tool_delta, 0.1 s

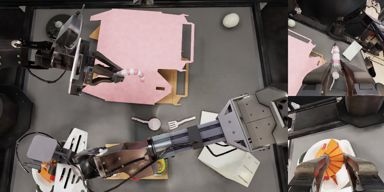R -252 582 -27, -77 63 1, 16 18 97, 24. L -64 479 173, 94 32 -11, 4 -44 -90, 14. Camera 698, -1 97 24, 100 1 0

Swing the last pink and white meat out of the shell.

R502500497500500501476 L500500500500500500486
